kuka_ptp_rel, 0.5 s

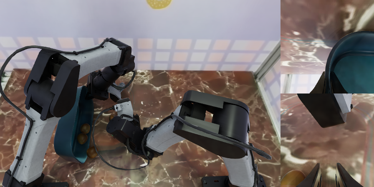R joints 67 120 48 33 39 31, 271 57 13, 81 31 -50, 32 -94 -6, 20. L joints -36 134 106 -90 -27 42, 325 173 62, -7 61 -79, -99 -10 1, 5. Camera -81 11 697, 55 -5 -84, -4 -100 3

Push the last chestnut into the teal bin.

R: PTP_REL {A1 3.60, A2 6.84, A3 14.11, A4 -9.15, A5 2.27, A6 6.62}
R: GRIP(20.3)
L: PTP_REL {A1 -0.02, A2 -0.05, A3 -0.07, A4 0.07, A5 0.01, A6 0.06}
L: GRIP(0.0)
